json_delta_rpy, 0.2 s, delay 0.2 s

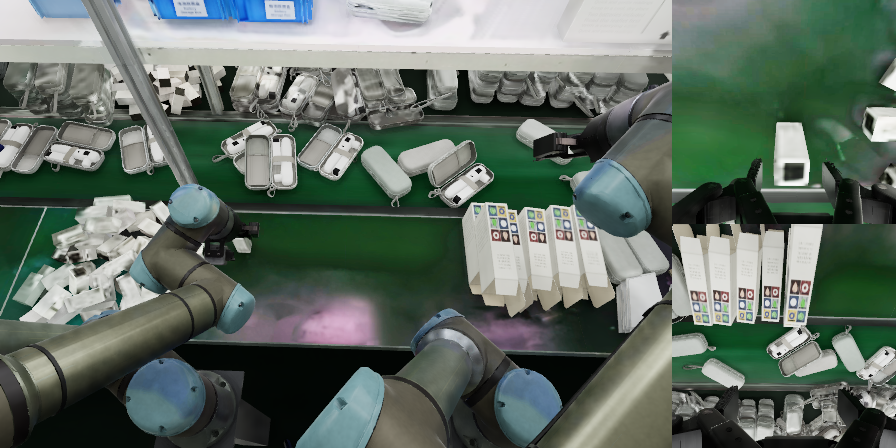R 372 -361 419, 48 -1 -88, -1 100 -1, 88. L 383 265 89, 34 0 -94, 1 100 0, 57. Camera -92 14 964, 50 1 -86, 3 -100 0

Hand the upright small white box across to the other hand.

{"left": {"position": {"x": 0.4, "y": 0.0, "z": -1.5}, "grip": 0.66}}
